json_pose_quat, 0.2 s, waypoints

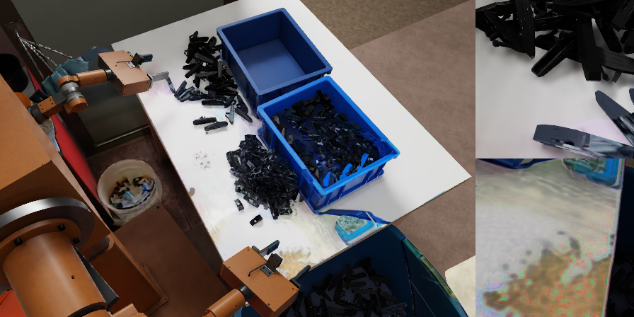R 380 -334 68, 91 3 -41, 11 -98 18, 88. L 461 390 99, 93 0 -37, -1 -100 -1, 88. Camera 113 -465 988, 32 40 -86, 78 -63 0
{"right": {"position": [0.380, -0.334, 0.068], "rotation": [0.047, 0.833, 0.097, 0.542], "gripper": 0.088}, "left": {"position": [0.461, 0.390, 0.099], "rotation": [0.004, -0.829, 0.007, -0.560], "gripper": 0.088}}

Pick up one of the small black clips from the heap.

{"right": {"position": [0.373, -0.238, 0.048], "rotation": [-0.009, 0.847, 0.067, 0.527]}, "left": {"position": [0.461, 0.388, 0.097]}}
